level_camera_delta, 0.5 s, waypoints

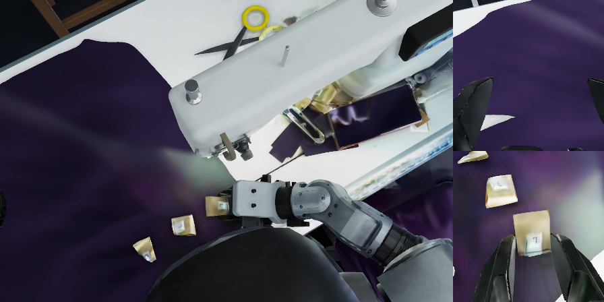R -3 698 82, -83 56 2, 3 0 100, 29. L -368 616 76, -10 61 78, 99 -4 15, 82. Camera 723, 0 97 24, 100 0 0

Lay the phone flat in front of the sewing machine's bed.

R499502499500500500512 L500500500
